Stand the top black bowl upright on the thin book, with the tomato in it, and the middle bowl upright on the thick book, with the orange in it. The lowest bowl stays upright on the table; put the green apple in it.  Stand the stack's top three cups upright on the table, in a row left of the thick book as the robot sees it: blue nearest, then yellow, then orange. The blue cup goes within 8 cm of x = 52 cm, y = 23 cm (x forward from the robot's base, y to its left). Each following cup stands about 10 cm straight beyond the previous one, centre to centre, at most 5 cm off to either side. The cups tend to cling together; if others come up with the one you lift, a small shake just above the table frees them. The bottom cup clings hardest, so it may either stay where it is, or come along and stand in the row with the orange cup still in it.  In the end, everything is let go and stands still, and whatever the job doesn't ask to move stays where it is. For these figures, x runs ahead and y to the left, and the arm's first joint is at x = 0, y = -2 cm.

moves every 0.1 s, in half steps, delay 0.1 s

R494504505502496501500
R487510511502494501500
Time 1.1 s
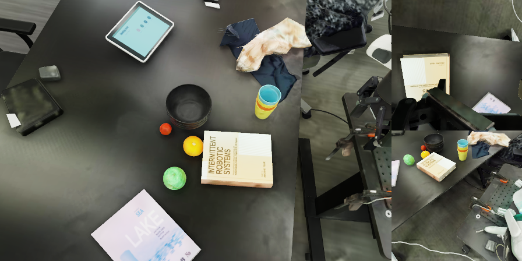C564 R589641318486597479497478403089e714554338

R467524528506482502500
R450538545509474504500
R418558571515458506500
R393572588518448509500
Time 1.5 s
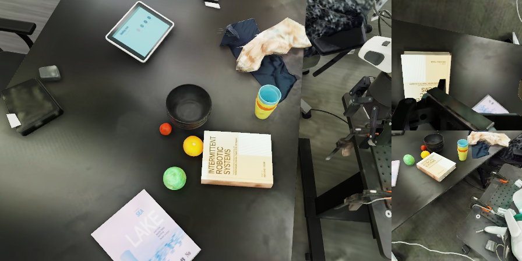C564 R585646323487597480508481402089e708553338

R371586601523438509460
R358598609524432508460
R348602612527428507460
R344604614528426509460
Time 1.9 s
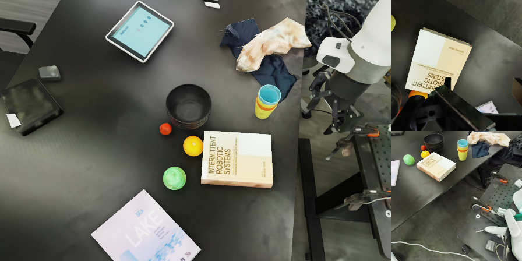C564 R569659338487598485539491408068e688552339

R341604614527424510467
R343604615527424510477
R343602618527424510486
R343602618527426510500
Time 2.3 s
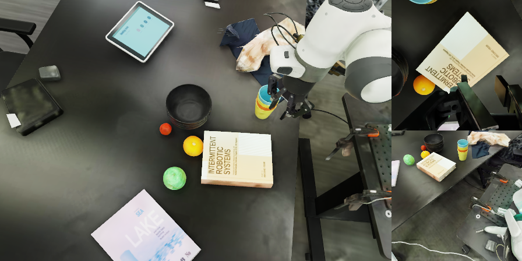C564 R550674354487599493570505429035e663556339

R342600620526426512500
R342602617526426512500
R344600611523428512500
R346600605522430511500
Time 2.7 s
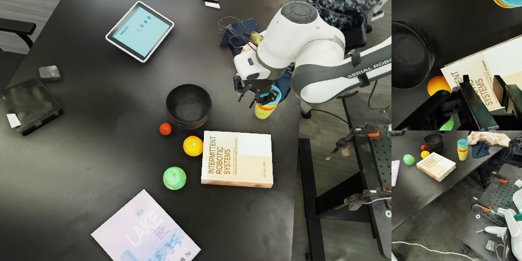C564 R531689371484599501591516461035e643568343

R370598578516448509500
R395598555511466508500
R423580530505480506500
R442560515504488505500
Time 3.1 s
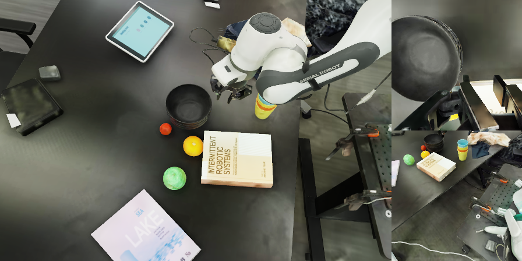C564 R519705381481598503596519482035e629581348

R457528508502492507500
R465506507502496507500
R474494505501496506500
R478490506
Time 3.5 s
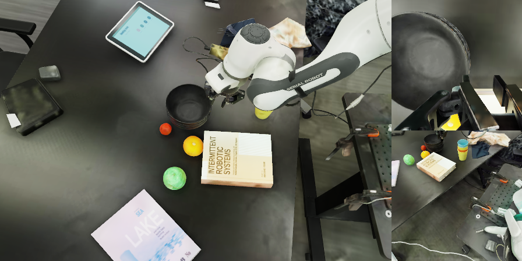C564 R516710381481598503597520484035e625586349

R482490507
R484492505
R486494505
R485494504
R485494504
R486494505
R486494505
R486494505
R486494505
R486494505
R488496503
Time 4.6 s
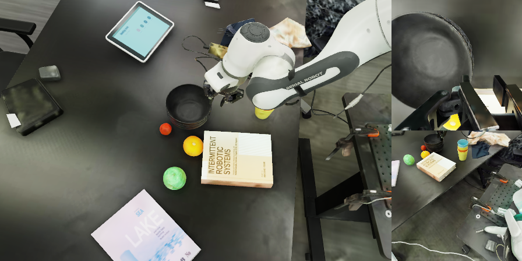C564 R514709382480598503597521484035e625586349

R490498503
R494502501
R497502500
hold
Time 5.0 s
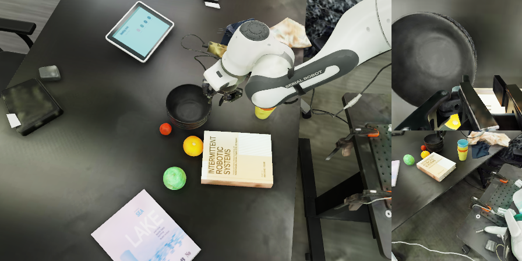C564 R514708382479598503597521485035e625587350

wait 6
R492516504
R484532508
R481550509
R476562509
R480556507
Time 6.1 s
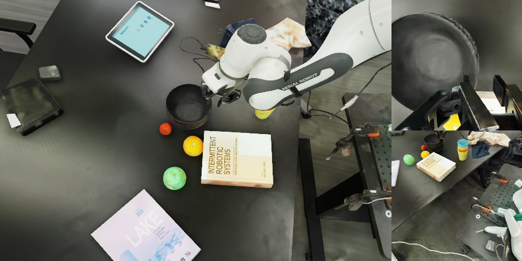C564 R512714383479598503597521485035e623590351

R482544504
R486524502
R489508502
R492498501502500501465
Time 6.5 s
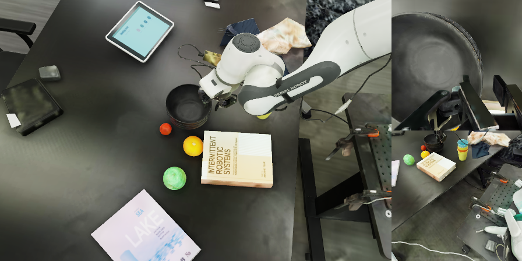C564 R510720383479598503597521485035e620595351

R494494501500500500465
R498496499500500500467
R500498500500502500477
R503500500500502500487
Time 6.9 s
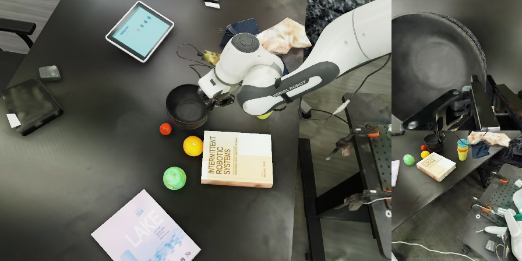C564 R510719384479598503596522485004e620596351

hold
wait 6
R503482500
R501466498
R503432500
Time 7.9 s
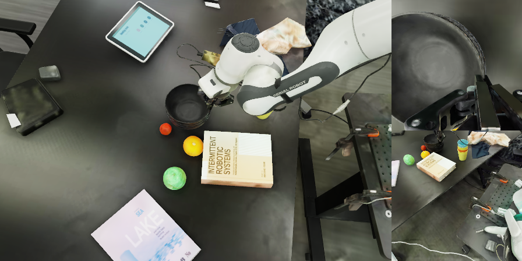C564 R510719384478598503596522485004e620595351

R503400500
R507394498
R515400496
R524432495499500492496
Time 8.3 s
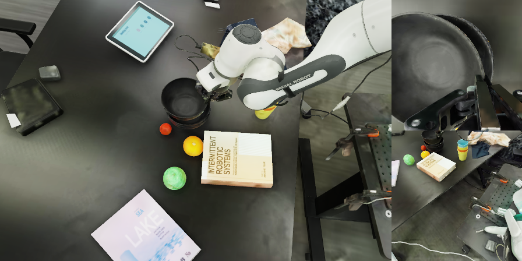C564 R506708384475597504596525485004e622592351

R529460494499500492496
R531480495499500492496
R528488496500500493496
R525488496500500493496
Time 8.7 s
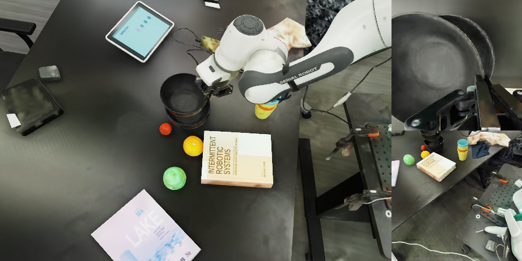C564 R507705384476597503596524485004e624589351

R522484497500500493496
R522482497499500494496
R522482497499500494496
R522482497499500494496
R521482495499500494496
R520482497
R520484497
R520486497
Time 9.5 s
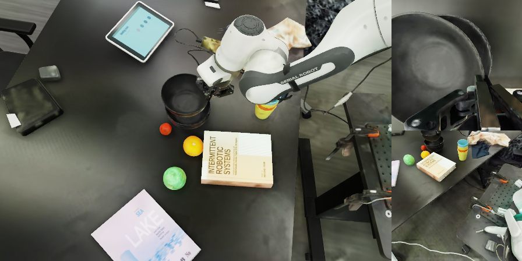C564 R508704384476597503596524485004e624588351

R518488496
R518488496
R517488497
R515486496
R515486496
R515486496
R515488496
R515488496
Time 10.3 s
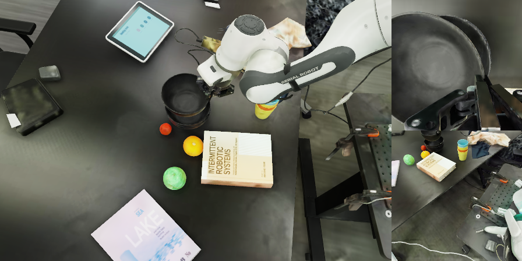C564 R508704384477597503596523485004e624588351

R514488498
R514490498
R511492498
R511494498
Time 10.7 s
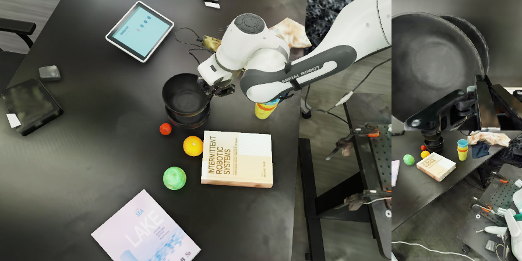C564 R508704384477597503596523485004e625587351

R511494498
R511494498
R509474494
R509454492
R506440458501494496496
R504434424501490496496
R499458373500486497496
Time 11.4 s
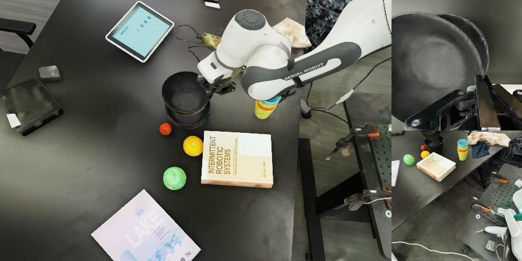C564 R508698381478597503596523487004e626585349

R498486337500482497496
R500510318500480497496
R499522316500478497496
R493524321500478500496
